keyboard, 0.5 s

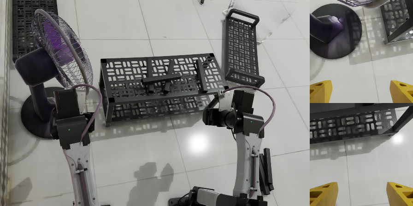R 427 810 460, -5 84 54, 99 -2 13, 53. L -81 797 381, -2 84 54, 100 -2 7, 63. Camera 1093, 20 84 50, 97 -23 0

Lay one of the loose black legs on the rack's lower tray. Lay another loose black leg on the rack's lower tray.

R> a1 f11 w17 i12 e1 j1 x1 L> d63 f5 w31 i11 e15 l4 x1
